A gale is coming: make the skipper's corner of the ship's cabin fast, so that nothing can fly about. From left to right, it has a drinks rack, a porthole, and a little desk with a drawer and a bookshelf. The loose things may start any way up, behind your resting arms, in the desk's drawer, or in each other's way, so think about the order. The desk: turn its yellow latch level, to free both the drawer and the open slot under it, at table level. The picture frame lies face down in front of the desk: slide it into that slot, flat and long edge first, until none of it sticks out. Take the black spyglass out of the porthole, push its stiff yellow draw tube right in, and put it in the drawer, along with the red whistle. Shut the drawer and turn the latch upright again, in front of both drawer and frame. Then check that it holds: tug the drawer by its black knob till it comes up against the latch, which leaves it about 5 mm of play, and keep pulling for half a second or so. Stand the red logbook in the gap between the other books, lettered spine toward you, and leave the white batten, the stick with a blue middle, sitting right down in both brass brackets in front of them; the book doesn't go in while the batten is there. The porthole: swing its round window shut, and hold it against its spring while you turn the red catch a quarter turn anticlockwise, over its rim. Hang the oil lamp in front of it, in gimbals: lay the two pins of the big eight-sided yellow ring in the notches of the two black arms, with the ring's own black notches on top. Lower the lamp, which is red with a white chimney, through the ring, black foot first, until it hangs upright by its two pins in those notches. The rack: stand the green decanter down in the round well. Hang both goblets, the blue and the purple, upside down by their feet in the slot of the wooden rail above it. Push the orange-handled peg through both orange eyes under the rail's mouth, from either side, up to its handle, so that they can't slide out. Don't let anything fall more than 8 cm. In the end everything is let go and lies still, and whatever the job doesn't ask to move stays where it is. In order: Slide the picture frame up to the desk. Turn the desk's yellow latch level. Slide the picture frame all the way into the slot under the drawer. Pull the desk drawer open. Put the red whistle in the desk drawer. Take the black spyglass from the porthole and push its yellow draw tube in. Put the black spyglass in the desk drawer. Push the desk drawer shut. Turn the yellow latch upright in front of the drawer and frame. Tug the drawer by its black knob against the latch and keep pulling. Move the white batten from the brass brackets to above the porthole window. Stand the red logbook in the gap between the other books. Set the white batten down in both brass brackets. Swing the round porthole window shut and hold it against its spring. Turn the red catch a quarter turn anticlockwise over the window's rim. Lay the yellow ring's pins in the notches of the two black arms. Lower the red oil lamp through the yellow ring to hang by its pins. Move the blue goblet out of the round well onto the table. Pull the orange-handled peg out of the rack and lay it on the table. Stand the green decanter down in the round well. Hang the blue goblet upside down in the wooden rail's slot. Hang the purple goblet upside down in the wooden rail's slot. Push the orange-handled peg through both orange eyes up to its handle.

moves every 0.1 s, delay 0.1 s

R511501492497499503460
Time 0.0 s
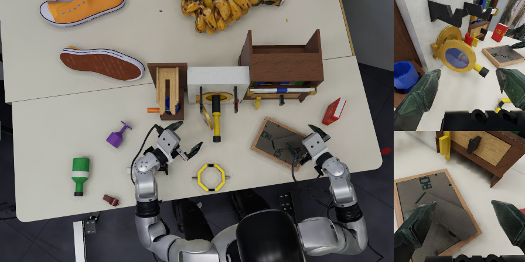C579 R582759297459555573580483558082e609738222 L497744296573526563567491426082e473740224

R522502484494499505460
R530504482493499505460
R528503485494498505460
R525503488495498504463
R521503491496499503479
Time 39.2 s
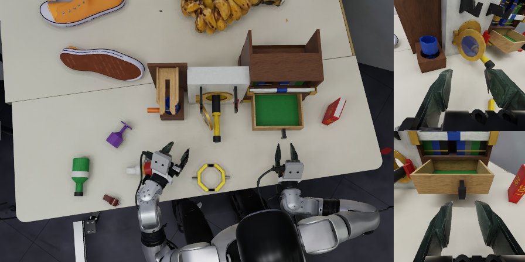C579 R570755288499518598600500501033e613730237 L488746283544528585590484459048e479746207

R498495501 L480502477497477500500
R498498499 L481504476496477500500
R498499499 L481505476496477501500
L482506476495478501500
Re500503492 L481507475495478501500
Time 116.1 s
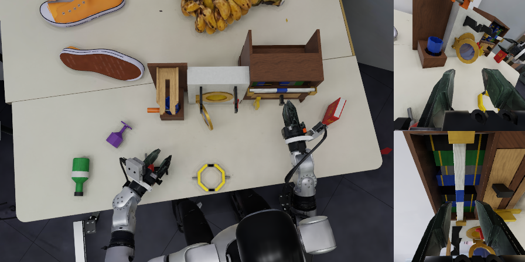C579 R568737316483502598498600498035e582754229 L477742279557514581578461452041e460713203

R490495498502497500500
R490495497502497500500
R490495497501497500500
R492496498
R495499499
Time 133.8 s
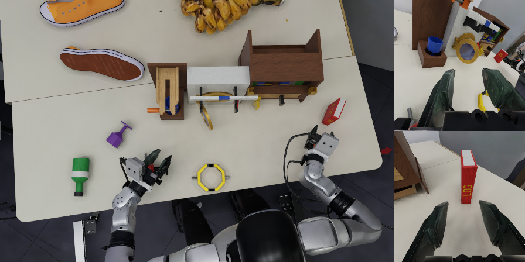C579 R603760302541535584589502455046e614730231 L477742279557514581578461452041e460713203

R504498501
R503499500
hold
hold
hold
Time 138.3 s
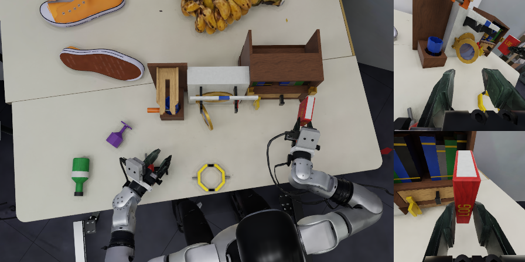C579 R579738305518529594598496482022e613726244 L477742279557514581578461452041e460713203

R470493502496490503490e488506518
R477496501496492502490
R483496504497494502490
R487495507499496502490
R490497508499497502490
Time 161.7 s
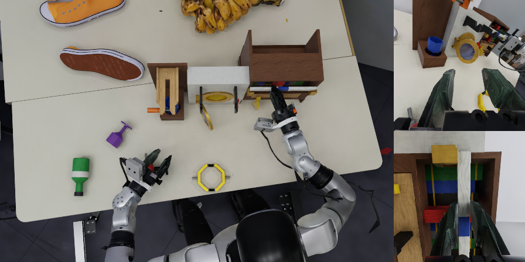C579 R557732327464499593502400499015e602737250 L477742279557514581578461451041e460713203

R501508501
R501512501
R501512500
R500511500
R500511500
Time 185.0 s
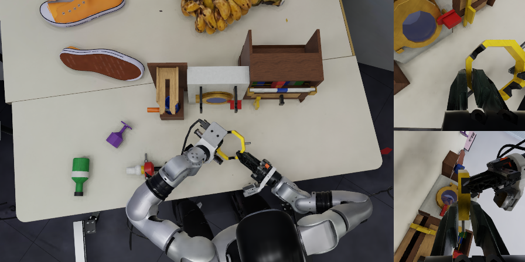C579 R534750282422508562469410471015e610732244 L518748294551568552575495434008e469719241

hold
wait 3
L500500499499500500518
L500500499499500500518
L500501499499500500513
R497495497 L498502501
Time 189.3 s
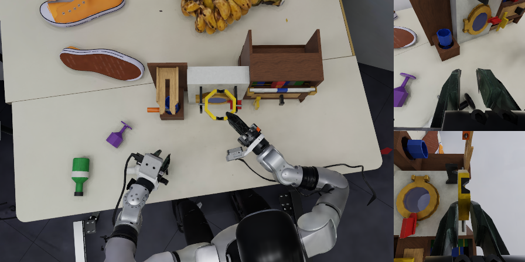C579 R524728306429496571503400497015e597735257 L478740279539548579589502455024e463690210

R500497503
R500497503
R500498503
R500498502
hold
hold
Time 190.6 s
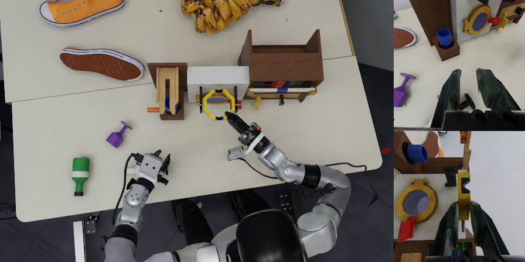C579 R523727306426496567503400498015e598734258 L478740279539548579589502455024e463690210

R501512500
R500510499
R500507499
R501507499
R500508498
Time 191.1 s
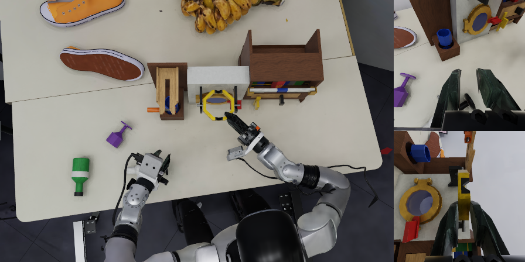C579 R523730306426496568504400499015e598735257 L478740279539548579589502455024e463690210

R500509498
R500507499
R501505499
R500503499499500500514
R500503498499499500512
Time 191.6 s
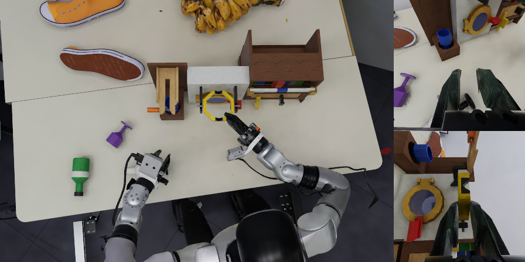C579 R523731306426496568504400499015e598735257 L478740279539548579589502455024e463690210

R500503498499500499509
R501504499
R501504500
R500503499
R500502499
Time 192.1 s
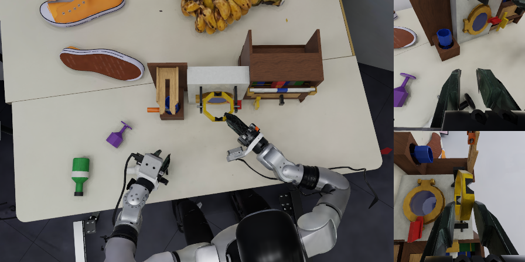C579 R523732306426497567503400499025e598735256 L478740279539548579589502455024e463690210

hold
hold
hold
hold
R506500495 L499505497497506505509
R511500489 L498510495494511510509
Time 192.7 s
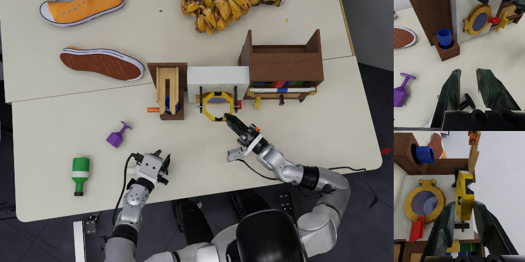C579 R523732305426498567503400499025e598735256 L478741279539548578589502455026e462690209

R515499485 L498512494492515514505
R515495484 L498512494492515516500
R512496487494498504522 L497511494492515516500
R508496490486497507522 L497509495492515517500
R505497493480496509512 L496507496492515517500
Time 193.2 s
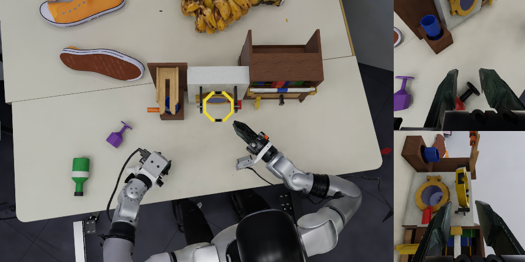C579 R530733300426500567503400504040e605733251 L478745277544564563576510436032e461695209

R503499494478496509500 L495507495491515518500
R503499495478496508500 L494509493490514519500
R503499495478496508500 L494511491489513519500
R504499496477496507500 L495511490489513518500
R503499496477496507500 L496510491489513517500
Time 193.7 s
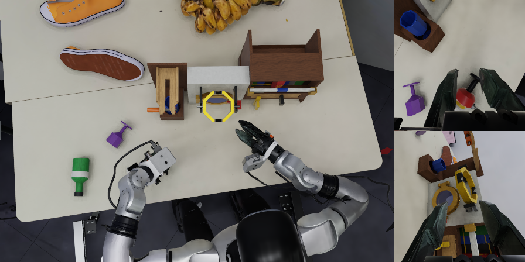C579 R532733298422513562513407535046e608731249 L478746277539580545556518419032e459704212

R504498496477497507500 L495509492489513518500
R504499496477497508500 L495507493489513518500
R505499497477498507500 L494507492489513518500
R505499499477498507500 L494507493489513518500
R506499499477499507500 L494507493490513518500
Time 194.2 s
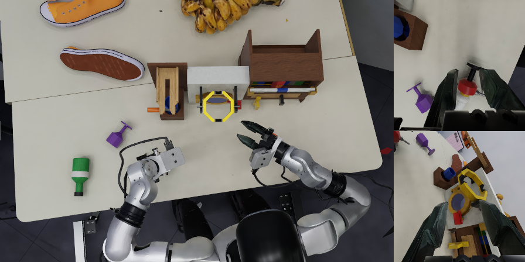C579 R534733296418524551518426564046e609730249 L479748276525594524533515407032e459707221

R506498500477499507500 L493507494490512518500
R506497499477499507500 L492508493489512518500
R506497500476499507500 L491508494489512518500
R506497500477500507500 L488513494490511517500
R505497500478500506500 L487516495491509515500
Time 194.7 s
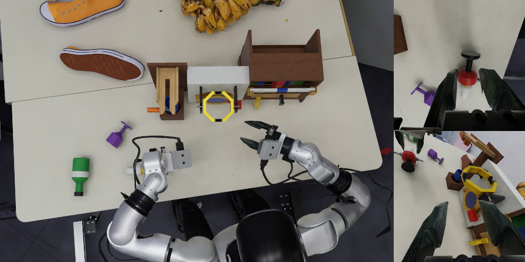C579 R536732294414533540522453585046e609729250 L478751274504600506512505401032e461707228

R504498500484500505500 L490513496494507511500e503495509
R504497500483500505500 L495505499497504506500e502491506
R505497500481500506500 L498502499
R505496499477500507500 L500503498
R506496499476500508500
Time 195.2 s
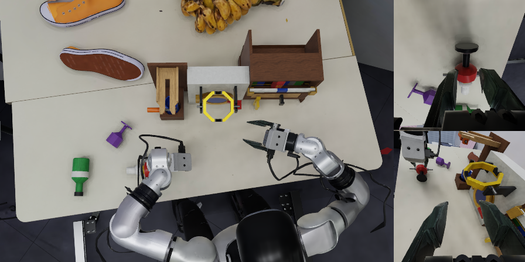C579 R538732294412537529523479595046e608728252 L475756273492600498504498400032e462706231

R505496499476500508500 L501499501
R505495499477501508500 L501498502
R505495499477501508500 L501498502e501491501
R505494498476501508500 L501499501e501490501
R504494498476500508500
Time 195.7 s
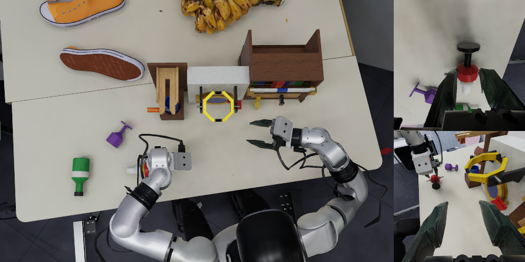C579 R540731293409537518524514596046e607727254 L475755274492600499504499400032e462705232

R504494498476500509500 L500503496
R504494498477501509500
R504493499477501509500e500495504
R503492499477501509500e499494505
R503493499477501509500
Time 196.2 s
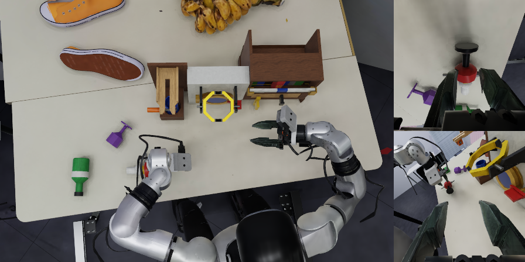C579 R542730292405532507522547585046e606726256 L475756273492600498504498400032e462704232

R501495498484501507500
R500495499492500504500 Le501494501
R499495500497500503500 Le501495501
R499495501
R499495500 L500503499
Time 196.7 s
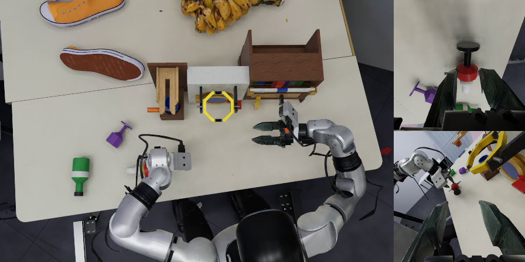C579 R542730292404528503521562576046e605725257 L475755273492600498504499400032e462702232

R499495500
R500496500
R500497501
R500498501
R500498500
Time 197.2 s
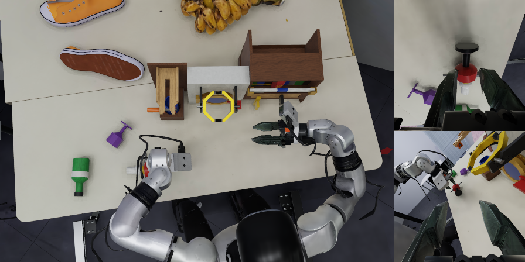C579 R542729292404526503520563575046e605725257 L475756273492600498504498400032e462702232

hold
hold
hold
hold
L500509499501499499500
L500518499
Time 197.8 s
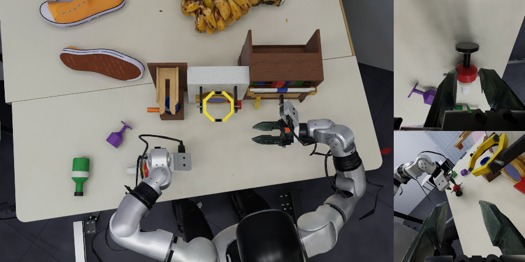C579 R542728292403526503519563575046e605725257 L475756273492600498504499400032e462703232

L500519498
L499517499
L498514499500499499500
L498513499
L498511499
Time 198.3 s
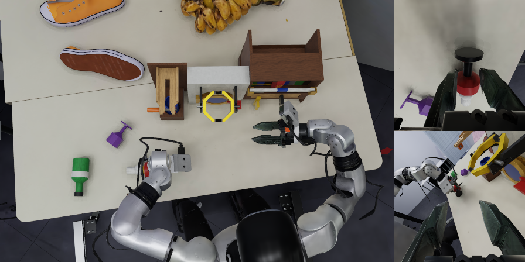C579 R542728292403526503519563575046e605725257 L475763273494600499505500400032e462706232

L499508499
L499508498
L499509498
L499510498
L499508498
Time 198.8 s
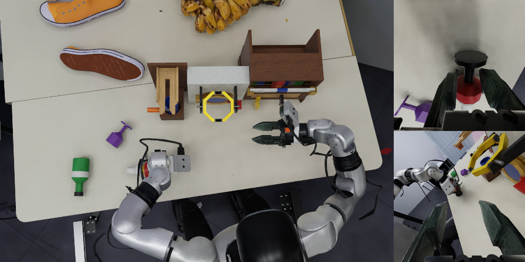C579 R542728292403526503519563575046e605725257 L475766273494600499505500400032e462707233

L499505498
L499503498
L499502498499500500467
L500502498499500500467
L500502498499500500481
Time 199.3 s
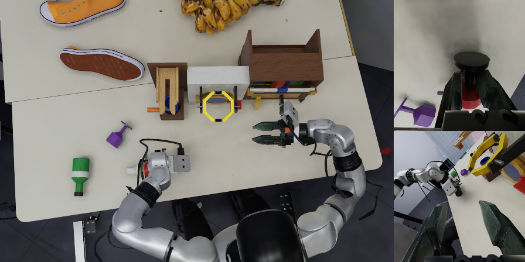C579 R542728292403526503519563575046e605725257 L475768273495600499505500400016e462708233

L500501498500500500487
L500501499500500500487
L500501499500500500487
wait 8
L500489499
L500478500
L508472501506505502490
L516472504512510503490
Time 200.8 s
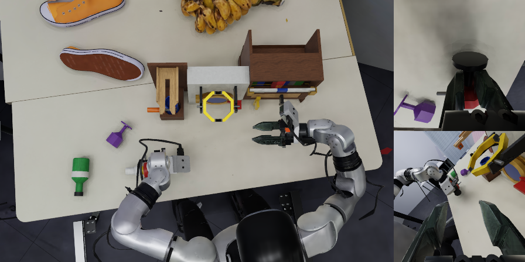C579 R542728292403526503519563575046e605725257 L475764272494600499505499400014e462706232

L522478503517515504490
L523482505519516505490
L523485505520516504490
L523487505519516504490
L521489503518516504490
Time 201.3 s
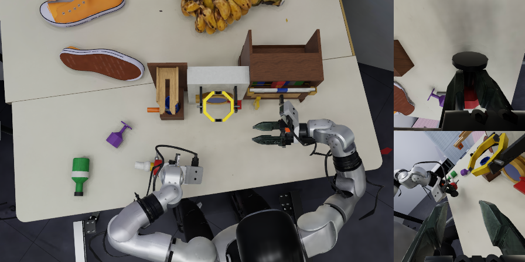C579 R542728292403526503519563575046e605725257 L485757271492597522484520403014e461704229

L522489503519517504490
L522490503519517503490
L522490503519517502490
L522489505520517502490
L521478514526517502490
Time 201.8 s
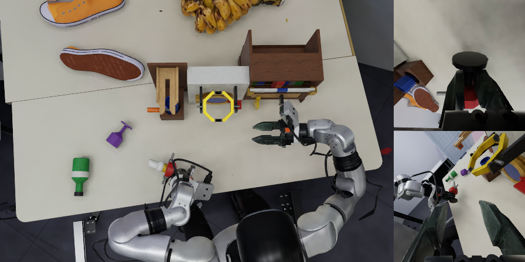C579 R542728292403526503519563575046e605725257 L494759266498592539462535414014e461712224

L517465526531517504490
L517473517526517505490
L518479512524518505490
L520483508522518504490
L522485506520519502490
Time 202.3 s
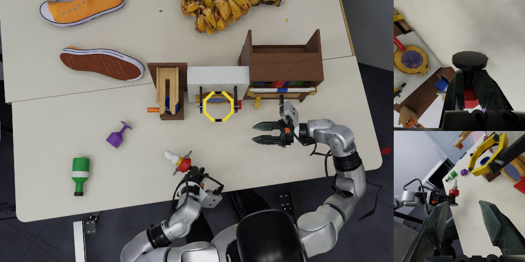C579 R542728292403526503519563575046e605725257 L503754269510576565443557441014e465731210

L525486505519520500490
L525489503518520500490
L527490502517520500490
L528491501516520500490
L528492501516520499490
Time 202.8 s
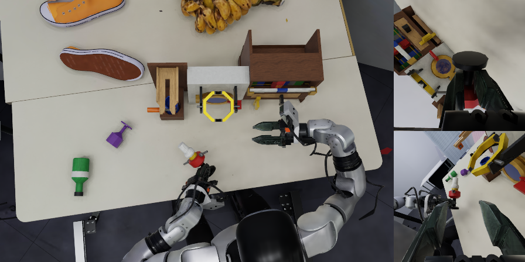C579 R542728292403526503519563575046e605725257 L512751270529558576430567475014e465730205

L528493500516520499490
L528493501515520499490
L529491501515521499490
L530491501514521499490
L530493501513521499490
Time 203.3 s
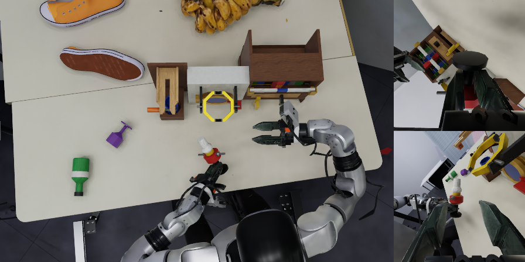C579 R542728292403526503519563575046e605725257 L521750271551541576428568511014e465731207

L530493502513521499490
L528493502512520499490
L526494502511518500490e506509517
L521494501508514500490e506508514
L517495501507511500490
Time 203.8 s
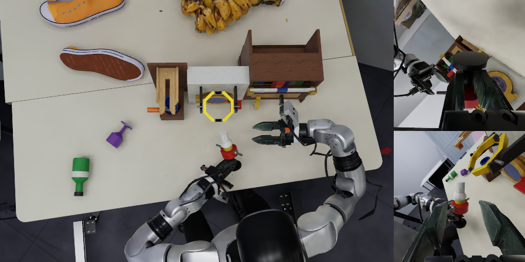C579 R542728292403526503519563575046e605725257 L531749273570530565435563542014e466734215

L513493502506509499490
L513493502505508499490
L512493501504508499490
L512493501504508499490
L512493501505507498490
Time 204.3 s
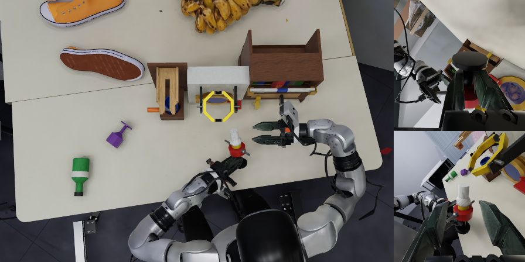C579 R542728292403526503519563575046e605725257 L535749275577527558439559553014e468736220

L511493500504506498490
L508493499503504498490e500497507
L505492499502503498490e498496505
L504492499502502497490
L504491499502501497490
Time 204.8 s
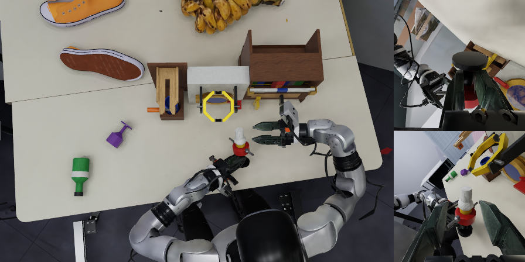C579 R542728292403526503519563575046e605725257 L537750276580527554442557558014e469735223

L504491499502501497490
L504491499502501497490
L504492498
L503494498
L502496499
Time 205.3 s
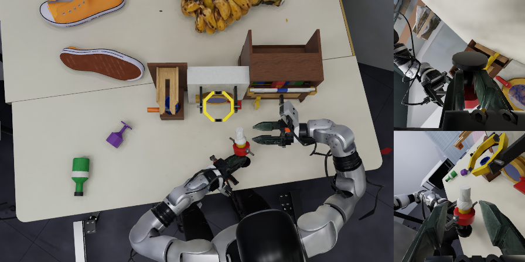C579 R542728292403526503519563575046e605725257 L537749276580525554443557559014e469735223

hold
hold
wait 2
R490502500502499500500
R483504501
R482504500
